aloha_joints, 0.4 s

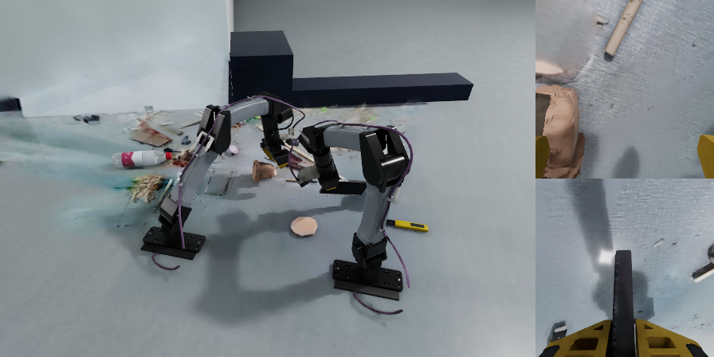R joints 40 91 69 -60 21 -70, 274 -163 119, 33 -20 -92, 91 34 25, 10. L joints -30 134 130 -83 11 22, 383 51 113, -6 -18 -98, -79 -60 16, 89. Camera -698 -183 850, 78 19 -60, 24 -97 -1
[-0.525, 2.340, 2.262, -1.451, 0.191, 0.379, 0.96, 0.693, 1.588, 1.199, -1.045, 0.375, -1.227, 0.11]

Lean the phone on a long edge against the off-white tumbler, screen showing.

[-0.478, 2.349, 2.300, -1.415, -0.059, 0.649, 0.95, 0.283, 2.012, 1.532, -1.457, 0.455, -1.312, 0.00]
